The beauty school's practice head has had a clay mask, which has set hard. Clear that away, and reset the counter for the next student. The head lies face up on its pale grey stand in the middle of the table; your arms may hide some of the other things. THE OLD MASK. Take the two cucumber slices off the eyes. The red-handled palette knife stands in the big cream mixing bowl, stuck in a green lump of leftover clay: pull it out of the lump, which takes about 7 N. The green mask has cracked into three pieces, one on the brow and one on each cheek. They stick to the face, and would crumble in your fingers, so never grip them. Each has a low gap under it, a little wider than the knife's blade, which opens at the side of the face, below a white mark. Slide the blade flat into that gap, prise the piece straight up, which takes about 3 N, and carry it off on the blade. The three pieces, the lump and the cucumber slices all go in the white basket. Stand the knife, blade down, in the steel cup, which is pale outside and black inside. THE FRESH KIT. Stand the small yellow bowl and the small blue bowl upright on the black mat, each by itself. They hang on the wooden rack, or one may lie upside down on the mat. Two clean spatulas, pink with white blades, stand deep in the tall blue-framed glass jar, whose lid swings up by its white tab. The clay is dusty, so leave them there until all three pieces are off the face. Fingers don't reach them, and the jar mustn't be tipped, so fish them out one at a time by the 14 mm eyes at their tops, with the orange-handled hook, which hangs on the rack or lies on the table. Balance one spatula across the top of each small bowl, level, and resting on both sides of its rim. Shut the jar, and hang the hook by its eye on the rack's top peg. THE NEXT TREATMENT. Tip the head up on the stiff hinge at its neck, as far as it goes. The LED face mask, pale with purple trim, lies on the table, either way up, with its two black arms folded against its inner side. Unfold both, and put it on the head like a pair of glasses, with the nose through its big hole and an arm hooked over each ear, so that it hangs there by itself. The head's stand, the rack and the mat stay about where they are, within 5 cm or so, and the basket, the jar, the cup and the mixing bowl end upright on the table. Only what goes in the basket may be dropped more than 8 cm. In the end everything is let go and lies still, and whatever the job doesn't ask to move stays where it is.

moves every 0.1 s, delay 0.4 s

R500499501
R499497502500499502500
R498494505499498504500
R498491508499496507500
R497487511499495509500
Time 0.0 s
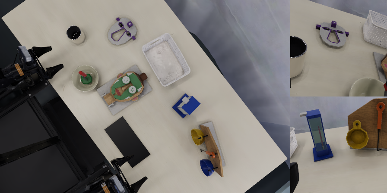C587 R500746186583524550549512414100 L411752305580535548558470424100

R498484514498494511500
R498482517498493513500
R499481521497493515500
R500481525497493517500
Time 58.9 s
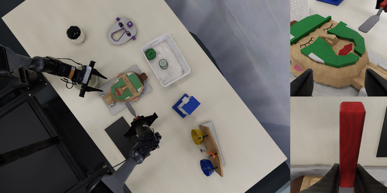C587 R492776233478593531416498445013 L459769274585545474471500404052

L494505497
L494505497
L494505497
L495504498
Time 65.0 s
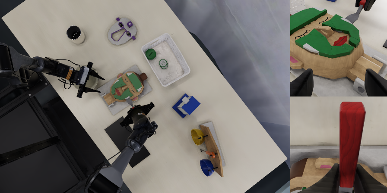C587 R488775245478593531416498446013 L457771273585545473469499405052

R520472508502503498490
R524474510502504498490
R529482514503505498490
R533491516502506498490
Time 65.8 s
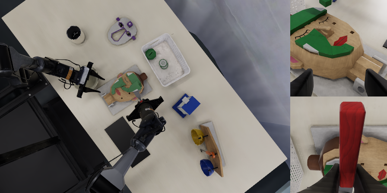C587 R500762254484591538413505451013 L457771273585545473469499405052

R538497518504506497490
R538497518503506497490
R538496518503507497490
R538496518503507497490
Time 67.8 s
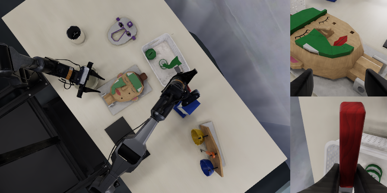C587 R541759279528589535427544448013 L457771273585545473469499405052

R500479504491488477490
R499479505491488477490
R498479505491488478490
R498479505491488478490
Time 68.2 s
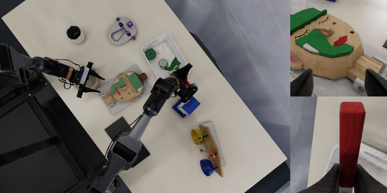C587 R541757280545585528447551432013 L457771273585545472469499405052

R498479505491488478490
R499479505491488477490
R498479505491489477490
R498478506491489477490
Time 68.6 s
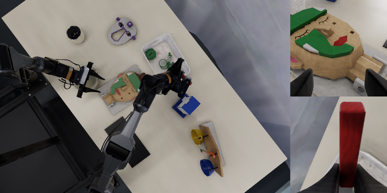C587 R541755281557577527467552421013 L457771273585545472469499405052

R499481504495492484490
R501484501498496491490
R503486498500499496490
R503488497
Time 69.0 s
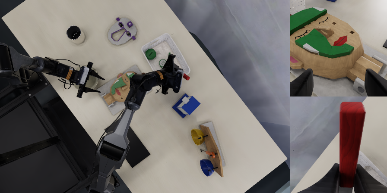C587 R540752283570566527490547412013 L457771273585545472469499405052

R503488497
R503488497
R503490497
R502493497
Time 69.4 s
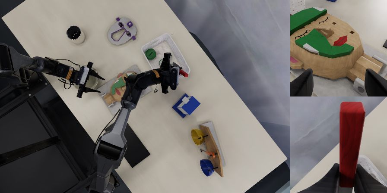C587 R540750285574561529499544410013 L457771273585545472469499405052

R502497498
R502500498
R502501498
hold
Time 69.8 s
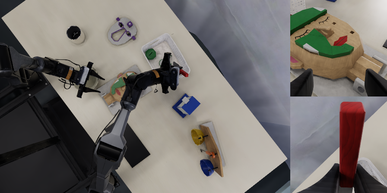C587 R540747284575559530500545411013 L457771273585545472469499405052

hold
hold
hold
R494499492502502507490
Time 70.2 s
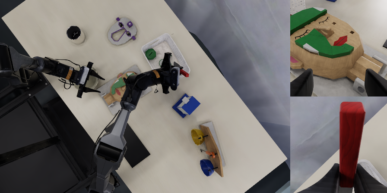C587 R540747284575559529500545411013 L457771273585545472469499405052

R490498484503505514490
R485498477504508520490
R483499474504510523490
R482504474503510524490
R481507475503509524490
R481510476504509523490
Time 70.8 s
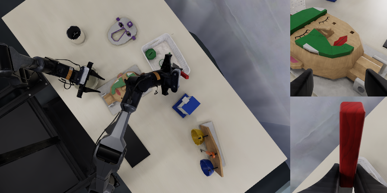C587 R538746280570565528492547412013 L457771273585545472469499405052

R481512476505509523490
R480516476504509523490
R480518476504509524490
R480519476504509524490
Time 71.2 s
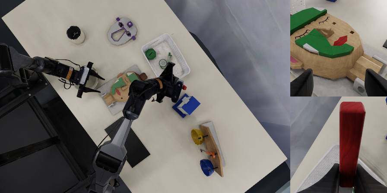C587 R533746271555580523470544416013 L457771273585545472469499405052

R480519477504509523490
R479521477505509523490
R479521477505509523490
R479523478505509524490
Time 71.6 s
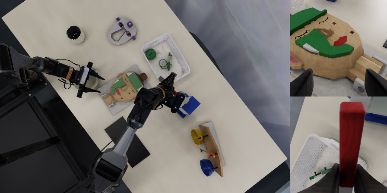C587 R527750263536591521451538422013 L457771273585545472469499405052

R480523480505509523490
R480525481506510523490
R480527481506510522490
R482529483506509521490
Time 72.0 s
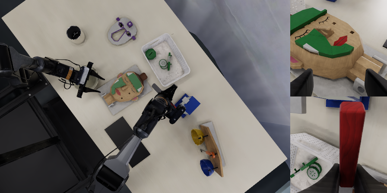C587 R521757254516596521435527429013 L457771273585545472469499405052

R485527487506508518490
R489519493505506513490
R490517496504506511490
R491517498503506510490
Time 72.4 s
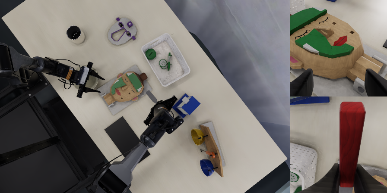C587 R515765246494597524423511437013 L457771273585545472469499405052

R491518497503505509490
R492517498502505508490
R494514500502504506490
R495511504501503505490
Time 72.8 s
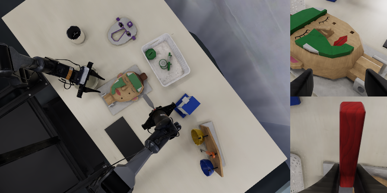C587 R512770243484595528419504441013 L457771273585545472469499405052

R495510507501503503490
R494509508501503503490
R493509510501503503490
R491510510501503503490
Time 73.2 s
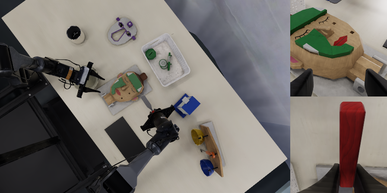C587 R510773241479593530418500443013 L457771273585545472469499405052

R492509508501503503490
R494507506501502503490
R495506505500502503490
R496505504500502502490
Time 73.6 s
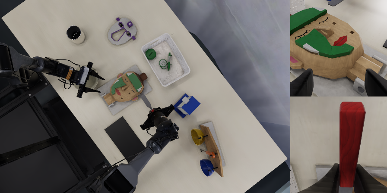C587 R509774243479593530418500443013 L457771273585545472469499405052

R496505505500503502490
R497504505501503502490
R497504504500502502490
R498503502
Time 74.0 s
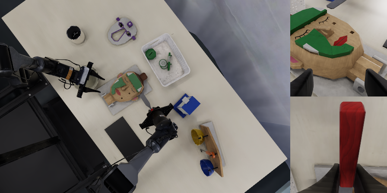C587 R509775243479593530418499443013 L457771273585545472469499405052

R499502501
R499500500
hold
hold
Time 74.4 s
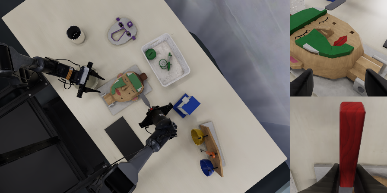C587 R508776244478592531417498444013 L457771273585545472469499405052

R501499502
R502498505
R504498508
R505497509501500500490
R503497506
R501498503
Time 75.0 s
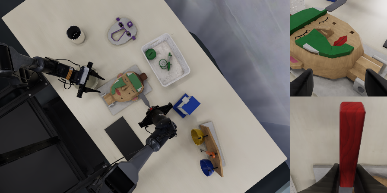C587 R508776245477592531416498445013 L457771273585545472469499405052

R500498501
R499498501
R499498500
R499498500
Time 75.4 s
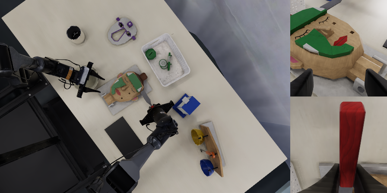C587 R509776247478592532416499446013 L457771273585545472469499405052

hold
hold
hold
hold
hold
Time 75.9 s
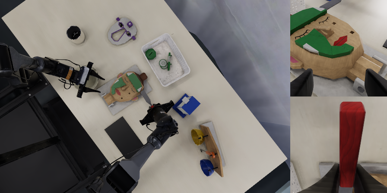C587 R509776247478592532416498445013 L457771273585545472469499405052

R500500502
R499500503
R498500504
R497500505
R496500506
R495501506
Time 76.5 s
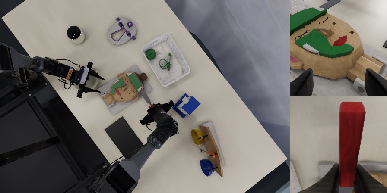C587 R509776247478592532416498445013 L457771273585545472469499405052

R495501507
R495501507
R497500506
R497500507
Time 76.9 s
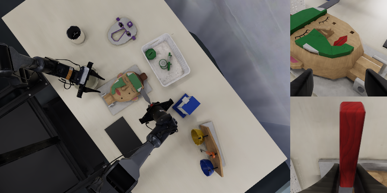C587 R508776249477592531417498445013 L457771273585545472469499405052

R497501508
R498501507
R498500507
R498500507
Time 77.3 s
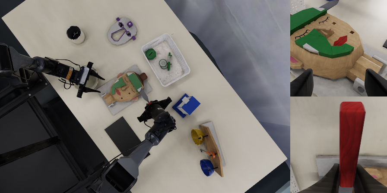C587 R506776251477592531417498445013 L457771273585545472469499405052

R499500506
R498501507
R498501508
R499501507
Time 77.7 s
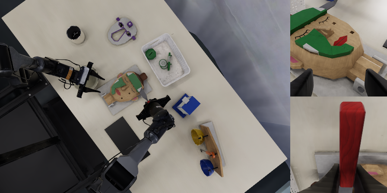C587 R505776253476592531417497445013 L457771273585545472469499405052

R499501507
R498501508
R499500507
R498501507
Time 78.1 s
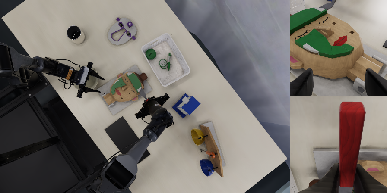C587 R503776255476592531417497445013 L457771273585545472469499405052

R498501508
R499501507
R499501507
R498501508
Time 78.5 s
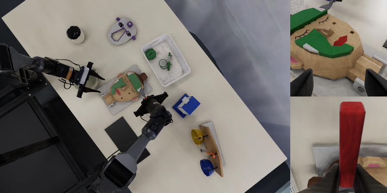C587 R502776256476592531417497445013 L457771273585545472469499405052

R499501507
R498501507
R498501507
R499501506
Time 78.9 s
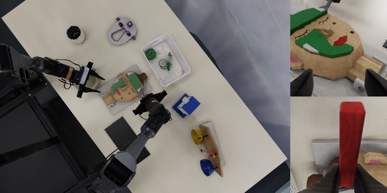C587 R501776258476592531417497445013 L457771273585545472469499405052

R500501505
R501501503
R502501502
R502501501
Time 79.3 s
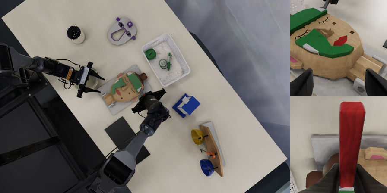C587 R500776260476592531416497445013 L457771273585545472469499405052

R503501501
R502501501
hold
hold
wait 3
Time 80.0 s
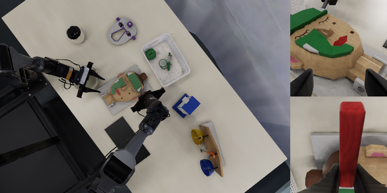C587 R499776261476592531416497445013 L457771273585545472469499405052

R501497499
R501495499
R501493499
R501491499
R500489500
R500487499
R503479501502500500490
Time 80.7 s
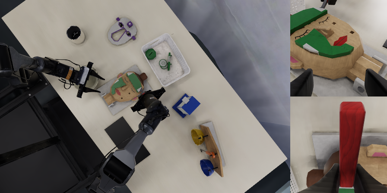C587 R500776261477592531416498445013 L457771273585545472469499405052

R507472502502501499490
R512465504503502499490
R516463505504504498490
R522469506504505498490
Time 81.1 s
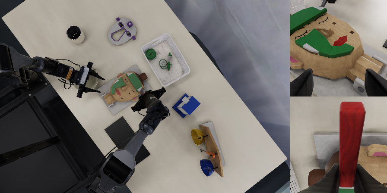C587 R500775261478593530416498445013 L457771273585545472469499405052

R528476507504507498490
R534484510505508497490
R537493510505509497490
R539497511505510497490
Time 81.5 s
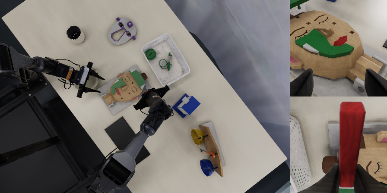C587 R505765264481592535414502448013 L457771273585545472469499405052

R540497512506510496490
R542496514507510495490
R543495515507510495490
R542494514506509493490
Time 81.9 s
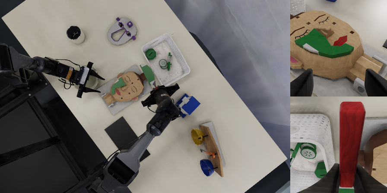C587 R516763268488591541410507456013 L457771273585545472469499405052

R541492514504507491490
R530489510499501486490
R519486506495495483490
R510485504492491481490
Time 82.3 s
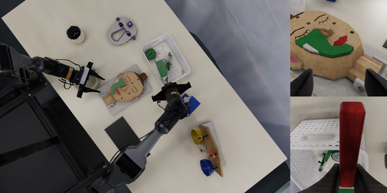C587 R529763274498588547407515467013 L457771273585545472469499405052

R505485504491489480490
R503486503490488480490
R503487503489488480490
R505485502489488480490
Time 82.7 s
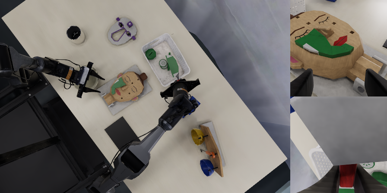C587 R538761276513589544411530465013 L457771273585545472469499405052

R506485501489488480490
R504486501489488480490
R503487502489488479490
R502485504489488479490
